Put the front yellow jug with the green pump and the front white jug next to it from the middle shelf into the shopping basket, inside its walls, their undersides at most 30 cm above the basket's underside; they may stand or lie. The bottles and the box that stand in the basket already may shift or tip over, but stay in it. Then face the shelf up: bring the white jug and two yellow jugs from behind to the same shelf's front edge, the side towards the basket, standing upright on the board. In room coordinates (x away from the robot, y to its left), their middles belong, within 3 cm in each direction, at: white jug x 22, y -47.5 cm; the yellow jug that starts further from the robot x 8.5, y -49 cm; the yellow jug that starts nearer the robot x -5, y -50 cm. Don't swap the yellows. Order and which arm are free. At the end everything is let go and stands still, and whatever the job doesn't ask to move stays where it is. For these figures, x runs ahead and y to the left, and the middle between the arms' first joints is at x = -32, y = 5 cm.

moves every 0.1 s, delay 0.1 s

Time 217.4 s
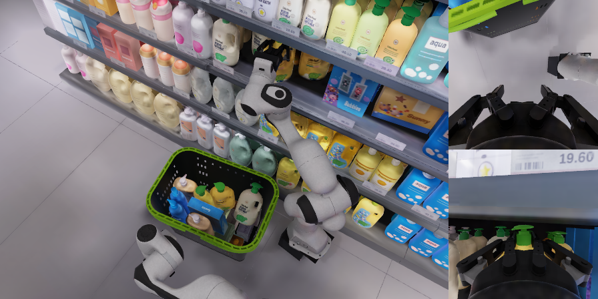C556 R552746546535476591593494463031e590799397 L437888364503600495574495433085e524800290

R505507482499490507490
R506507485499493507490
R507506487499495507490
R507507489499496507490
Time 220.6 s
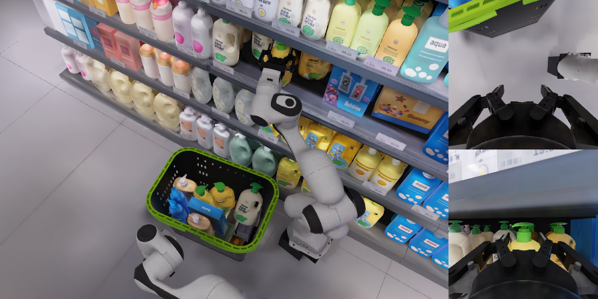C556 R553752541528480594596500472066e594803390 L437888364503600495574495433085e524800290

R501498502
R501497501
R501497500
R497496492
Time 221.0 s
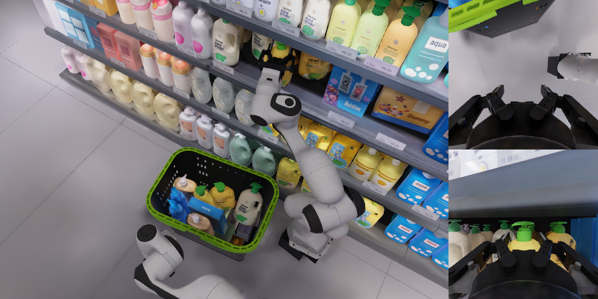C556 R554752541528480594596500471066e594803390 L437888364503600495574495433085e524800290

R494497483
R491497469
R489499457
R491499449
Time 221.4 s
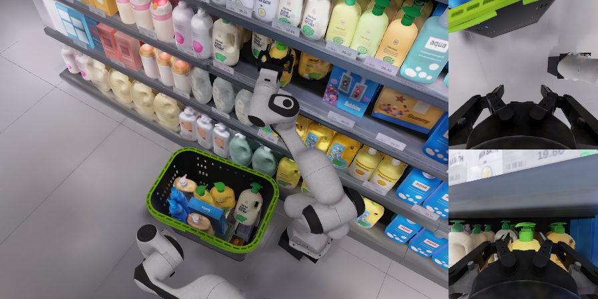C556 R550751538528480594596500471066e595804388 L437888364503600495574495433085e524800290

R510500450502502499508
R530503455503505499508
R542507462503506499508
R551508473502506500500
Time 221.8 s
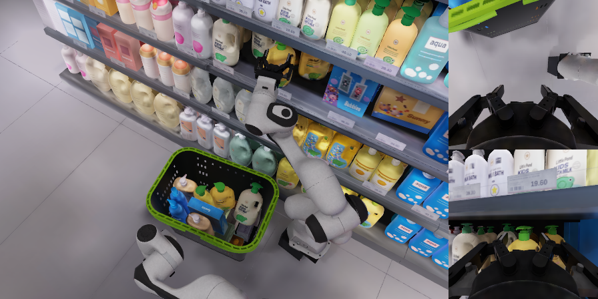C556 R552749527531478593595499468074e597807383 L437888364503600495574495433085e524800290

R555508480502506500500
R558507485503505499500
R543506488503503499500
R541505495503503498500
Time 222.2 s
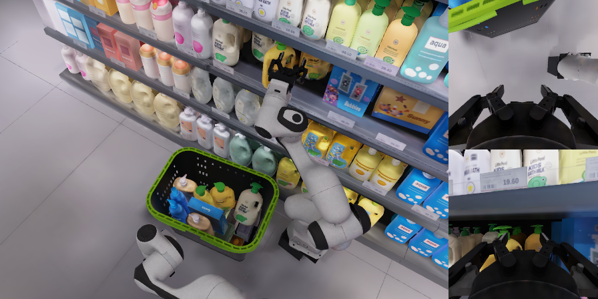C556 R567749524537478590593501462074e599811378 L437888364503600495574495433085e524800290

R540504501503503497500
R544503507504503497500
R536503505504502498500
R529504510504500499500
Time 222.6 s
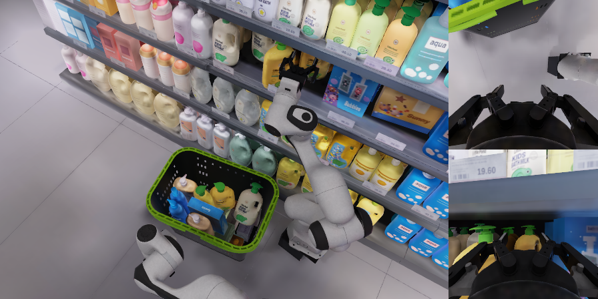C556 R578749527541476588591499458074e600811377 L437888364503600495574495433085e524800290

R520504514503499499500
R516503517503499499500
R514503520
R512502520
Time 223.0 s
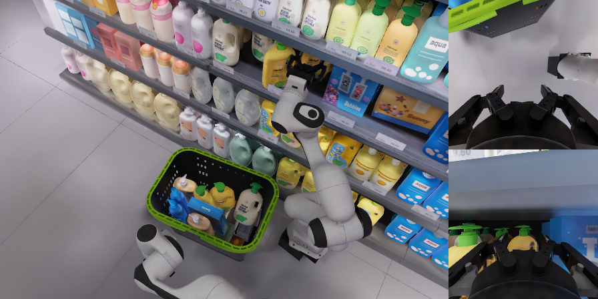C556 R584750531542475588590499457074e599810378 L437888364503600495574495433085e524800290

R509500516503498500500
R507497513503498500500
R506496511503498500500
R505496511503498500500
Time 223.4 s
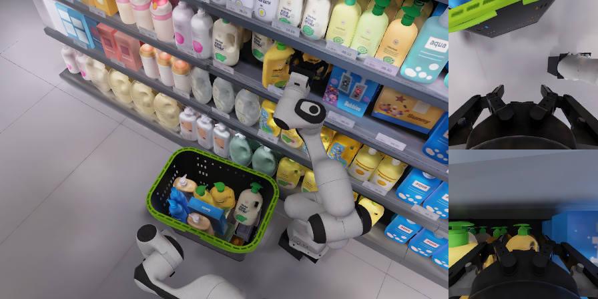C556 R586751535542476587590499456074e599809381 L437888364503600495574495433085e524800290

R505496511503498500500
R505497512503498500500
R505497510502497500500
R504497508502497500500
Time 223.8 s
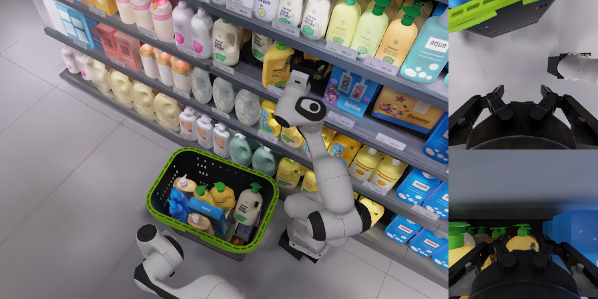C556 R587751537542475587590499456074e599807382 L437888364503600495574495433085e524800290

R503496505503497500500
R502496503503498500500
R501497502503498500500
R501497501503498500500
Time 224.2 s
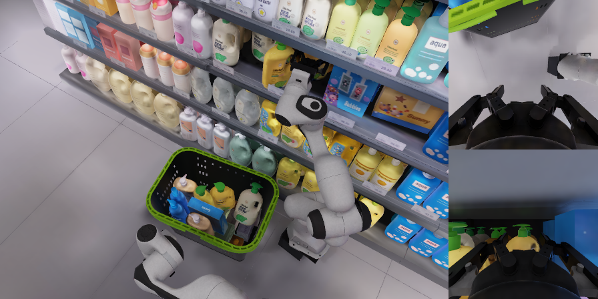C556 R587751538542475587590499457074e599807383 L437888364503600495574495433085e524800290

R502498501
R502499501
hold
hold
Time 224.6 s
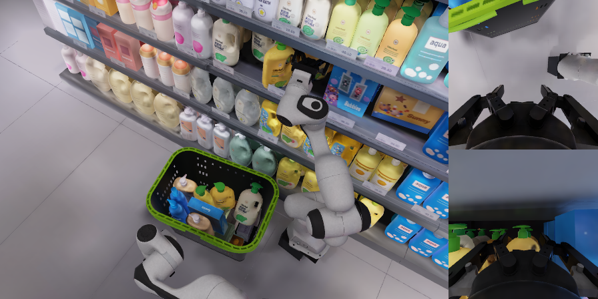C556 R588750539541473587591500458074e598807383 L437888364503600495574495433085e524800290

hold
hold
R502500505
R504500510
R509500521
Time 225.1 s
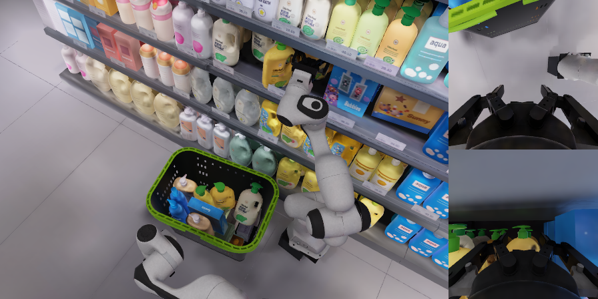C556 R588750539540473587591500458074e598806384 L437888364503600495574495433085e524800290

R513500530
R511499527
R511499527
R509497524
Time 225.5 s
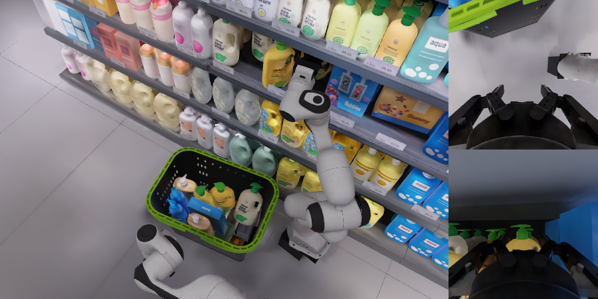C556 R591751546541473587591500458074e598804388 L437888364503600495574495433085e524800290

R508497521
R506497515
R505497513
R504497510
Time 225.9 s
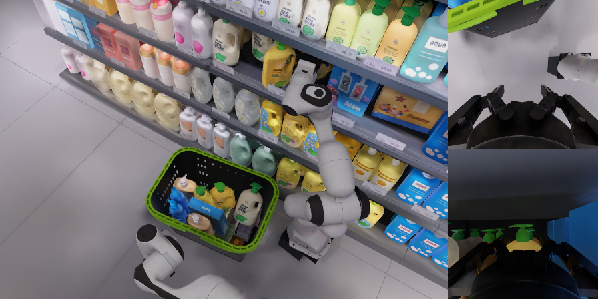C556 R594751552541474587591500458074e598801393 L437888364503600495574495433085e524800290

R503497508
R502497505
R501497503
R500497501
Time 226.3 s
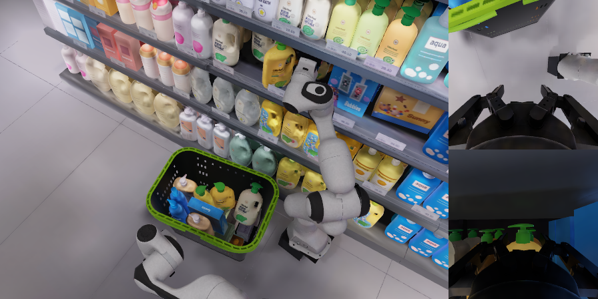C556 R595751555541474587591500458074e598800395 L437888364503600495574495433085e524800290

R500497500
R500498499500500500494
R500498499500500500494
R500498499500500500494
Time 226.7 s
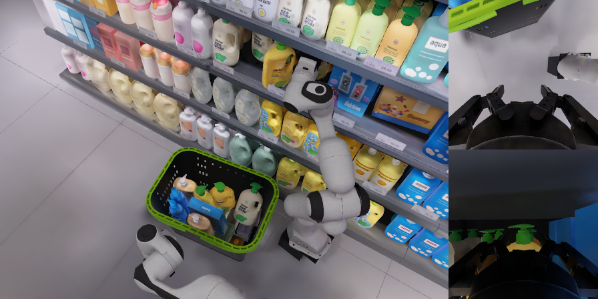C556 R595751555541473587591500458071e598800396 L437888364503600495574495433085e524800290

hold
hold
hold
hold
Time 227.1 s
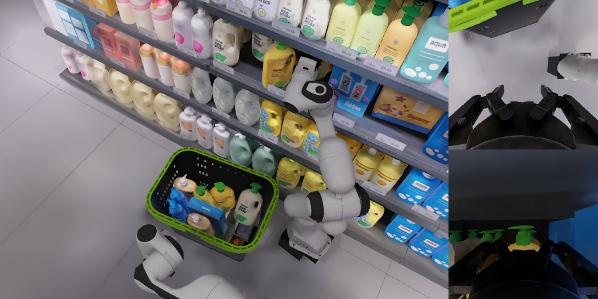C556 R594750554540473587591500458068e598800396 L437888364503600495574495433085e524800290

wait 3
R500501500499500500460
R500501500499500500460
R500501500499500500460
R501501500499500500466
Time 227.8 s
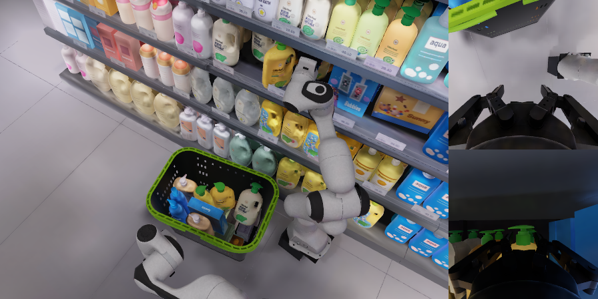C556 R594750555540473588591500458035e598800396 L437888364503600495574495433085e524800290

R500501500499500500482
R501501500500500500486
R501501500500500500486
R501501500500500500486
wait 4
R501497500
R501493500
R501491500
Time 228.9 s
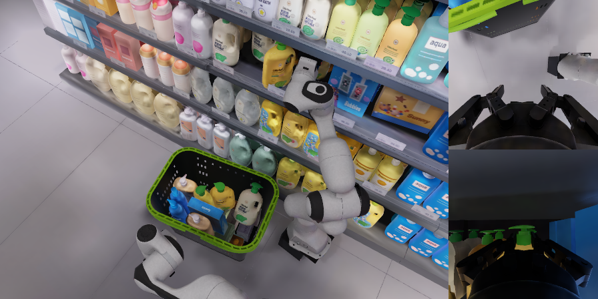C556 R594750555540473588591500459031e598800396 L437888364503600495574495433085e524800290

R501489499
R500489499
R500489499
R500489499
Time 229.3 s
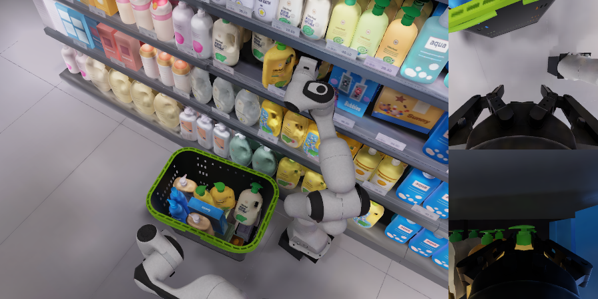C556 R595750555540474588591500459031e598800396 L437888364503600495574495433085e524800290

R500489499
R500489499
R500489499
R499489498
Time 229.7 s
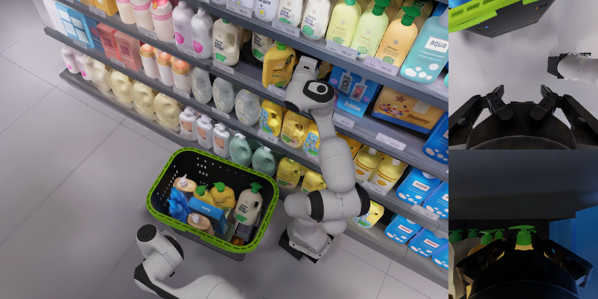C556 R595750555540475588591500459031e598800396 L437888364503600495574495433085e524800290

R499489497
R498489497
R498490497
R498491497
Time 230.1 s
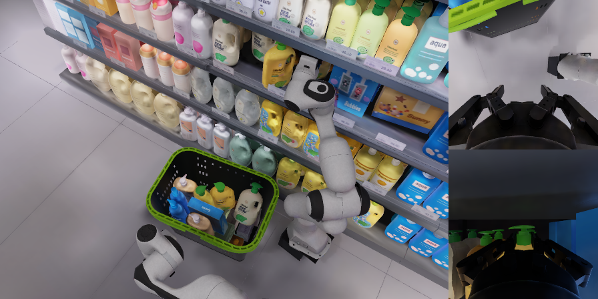C556 R595749555540474588591499458031e598799396 L437888364503600495574495433085e524800290

R498495498
R498498499
R498501500
R498501500
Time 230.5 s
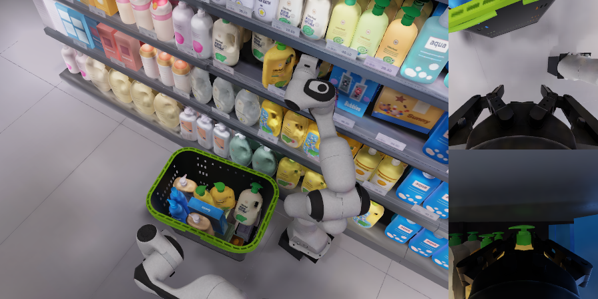C556 R595747554540473588591500459031e598799396 L437888364503600495574495433085e524800290

hold
hold
hold
hold
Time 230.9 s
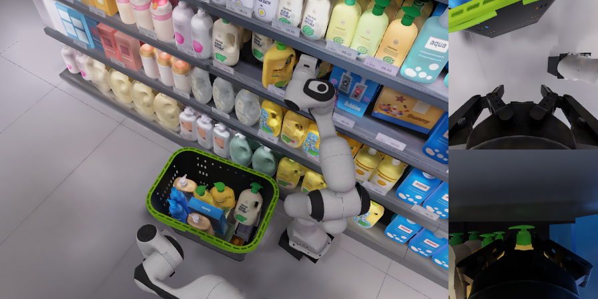C556 R594747555540474588591500459031e598799396 L437888364503600495574495433085e524800290

hold
R501500497500503500490
R502500494500504500490
R500501489500507500490
R499502483500509500490
R495503475499511500490
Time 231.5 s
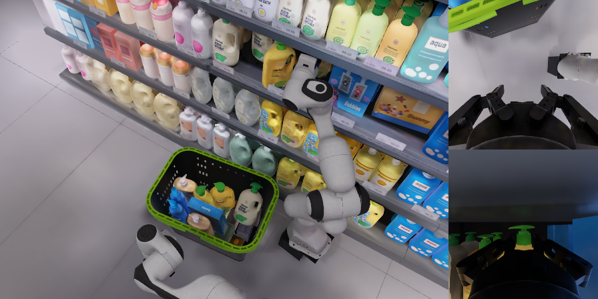C556 R595747554545473585589500454031e597800396 L437888364503600495574495433085e524800290

R493504467499511500490
R491504460500510500490
R491505455500510500490
R491506453500509499490
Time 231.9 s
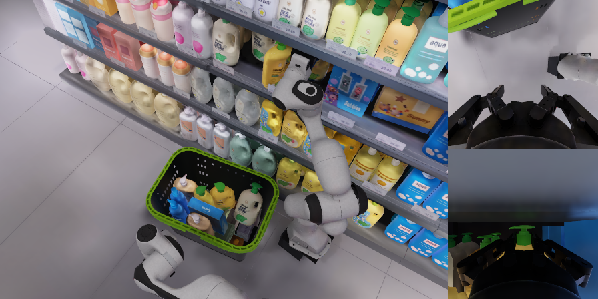C556 R591746547553474581584501445031e596801394 L437888364503600495574495433085e524800290

R491507453500508499490
R490508454500506499490
R491508455500506499490
R491509456499505499490
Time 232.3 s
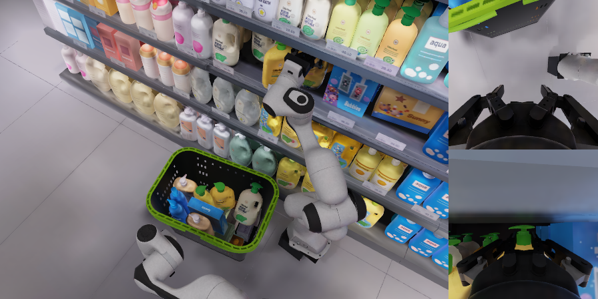C556 R586745536558474577580501440031e594804388 L437888364503600495574495433085e524800290

R491509457499505498490
R495509467499503498490
R497509470500503498490
R500509472
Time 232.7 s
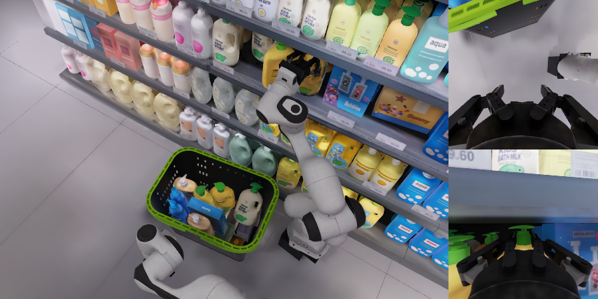C556 R582745527560474576579501438031e594807382 L437888364503600495574495433085e524800290

R502509476
R503509477
R504509478499502499490
R505509482
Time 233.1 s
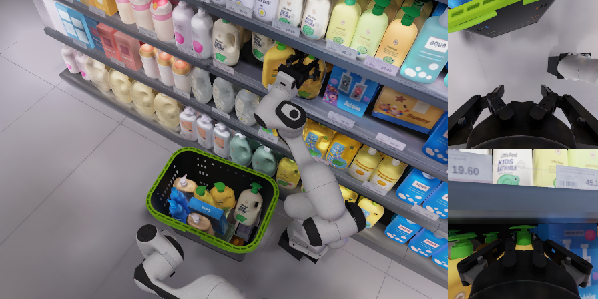C556 R582745522560474575578501438031e595809380 L437888364503600495574495433085e524800290

R505509486
R505509490
R505512493
R504513494
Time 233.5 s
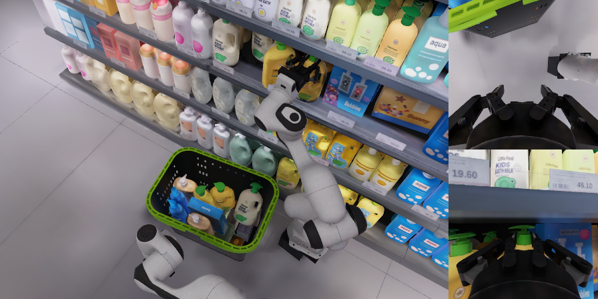C556 R582746520561474575578500437031e595811378 L437888364503600495574495433085e524800290

R503512495
R502510496
R501509497
R501510497
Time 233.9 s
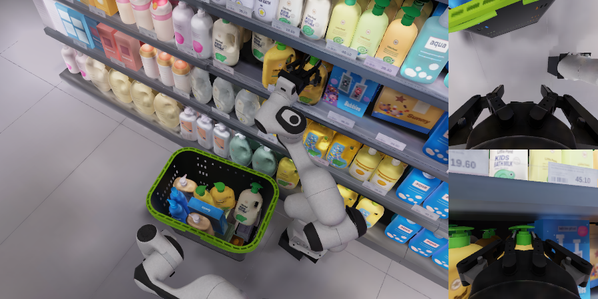C556 R583749520561474575577499436031e595812376 L437888364503600495574495433085e524800290

R501507497
R501506498
R501505499
R501505499
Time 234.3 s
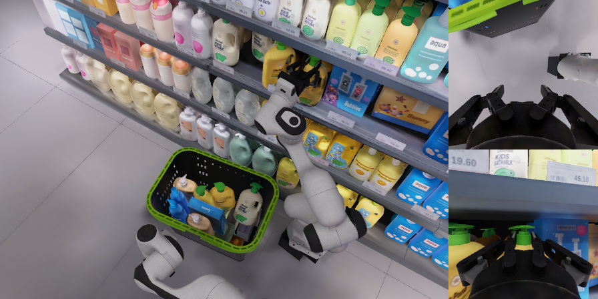C556 R583750519561474575577499436031e595813376 L437888364503600495574495433085e524800290

R501505500
R501505500
R501505500
R501505500
R501505501
R501505502
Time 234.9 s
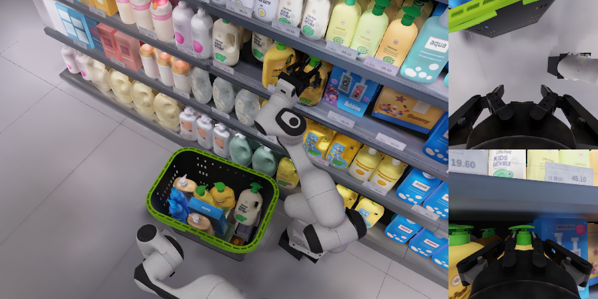C556 R583750518561474574577500436031e595813375 L437888364503600495574495433085e524800290

R501505502
R501505502
R501505502
R501505502
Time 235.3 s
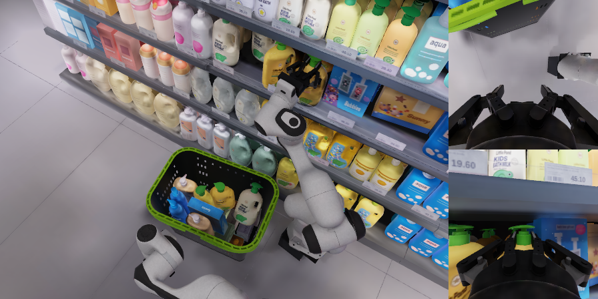C556 R583750518561473574577500436031e594813375 L437888364503600495574495433085e524800290

R501505502
R501505502500500500535
R501505502500500500535
R501505502499500500535
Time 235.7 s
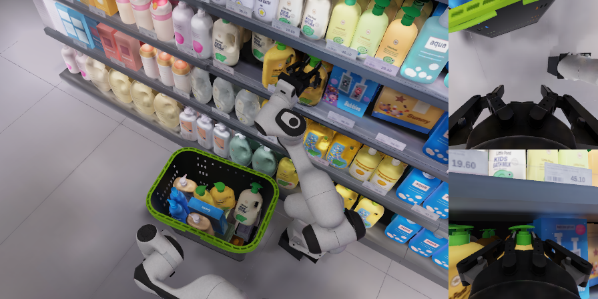C556 R583751518561473574577500436042e594814375 L437888364503600495574495433085e524800290

R500503502499500500524
R499501502499500500511
R499498501
R499497500
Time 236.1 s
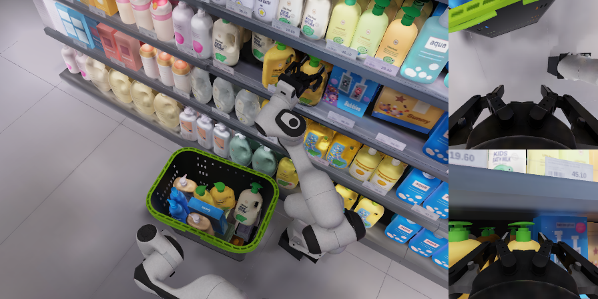C556 R583752519562473574577500436066e594814374 L437888364503600495574495433085e524800290

R499497500
R499497500
R499497500
R499497500
R499497500
R492497493
R486498487
R477500477
R471501468
R469502464
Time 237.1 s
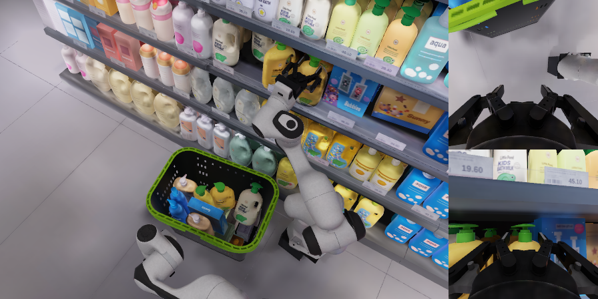C556 R579751516561472574577500437066e594814374 L437888364503600495574495433085e524800290

R465501477499500500508
R462501494499499500508
R462501508499499501508
R463501524
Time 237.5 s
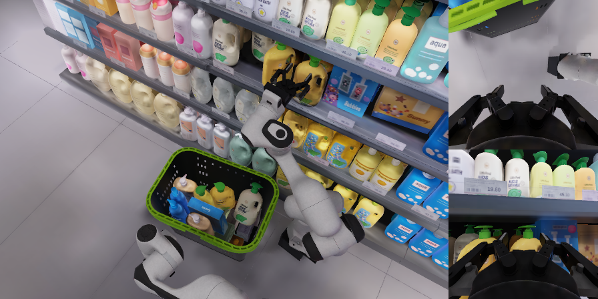C556 R567751507559471575579500439074e593816372 L437888364503600495574495433085e524800290

R465500538498500502500
R465499548
R474499543499500503500
R474498543499500503500
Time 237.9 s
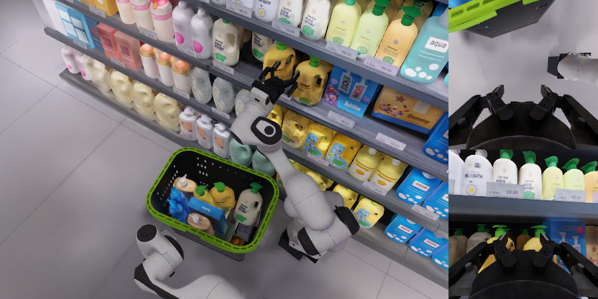C556 R557751513557471576580498439074e589812377 L437888364503600495574495433085e524800290

R472497542
R468496542501499502500
R474496535
R474495538
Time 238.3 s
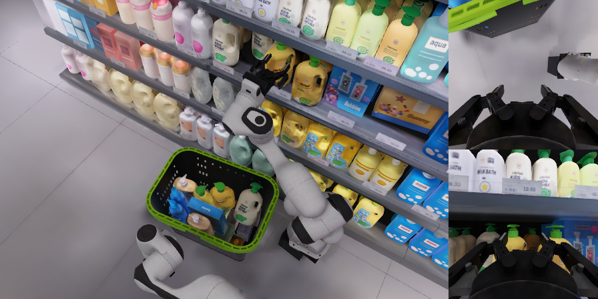C556 R549751523557472578580498441074e584807385 L437888364503600495574495433085e524800290

R473494540
R468493543502499501500
R474494538
R474494540
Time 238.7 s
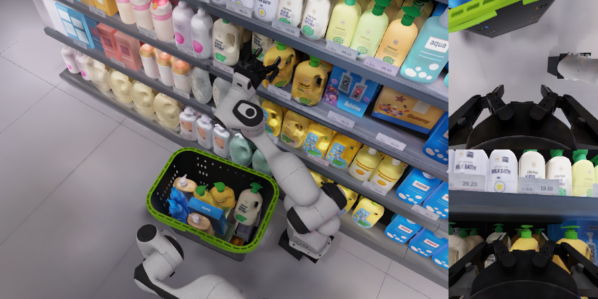C556 R540751532555472578581498442074e579802395 L437888364503600495574495433085e524800290

R473494541501499501500
R469494544
R475495538
R480495544501499502500
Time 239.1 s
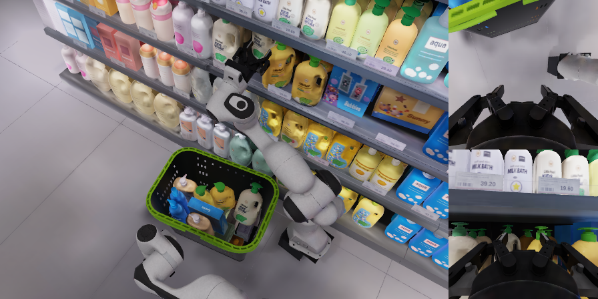C556 R531750540554471579582498442074e576799405 L437888364503600495574495433085e524800290

R485494549501498502500
R486494554502498502500
R491496545501499503500
R501498544500499504500
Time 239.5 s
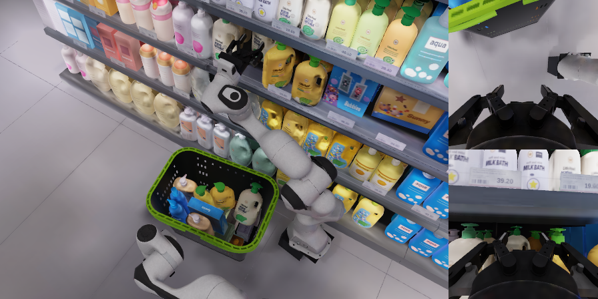C556 R527749549553470579582497443074e574797415 L437888364503600495574495433085e524800290

R509497539500499504500
R513496535501499503500
R513497531
R510498528
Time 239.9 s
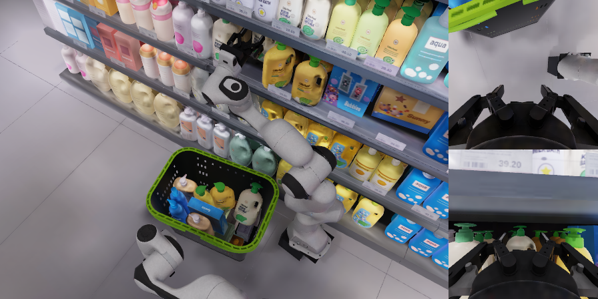C556 R529749559554471579582498443074e575795425 L437888364503600495574495433085e524800290

R506498523
R504498521
R504498519
R504498519
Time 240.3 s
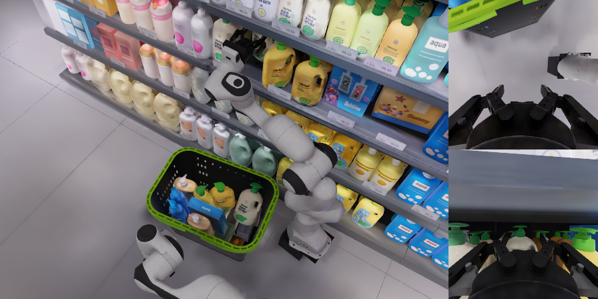C556 R531749562554471579582499443074e576795428 L437888364503600495574495433085e524800290

R505498519
R505498520
R505498519
R503498516
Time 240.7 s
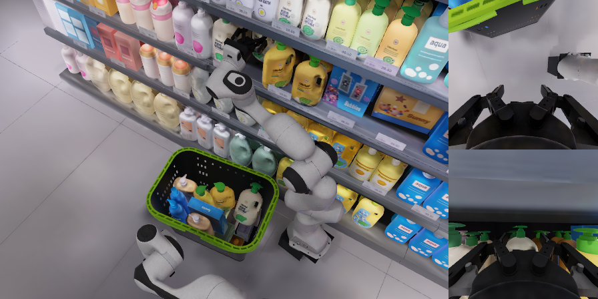C556 R533749565554471579582499443074e577795429 L437888364503600495574495433085e524800290

R501499514
R500498512
R500498511
R500499511
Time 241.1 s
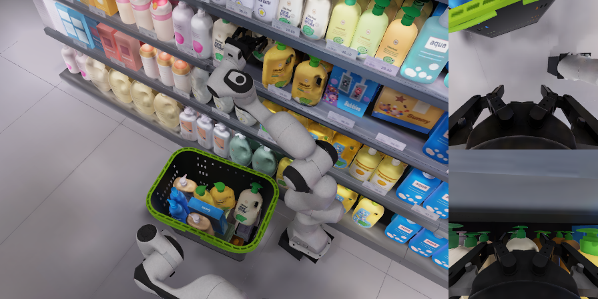C556 R533749566554471579582499443074e577795431 L437888364503600495574495433085e524800290

R501500508
R500500505
hold
R499499498
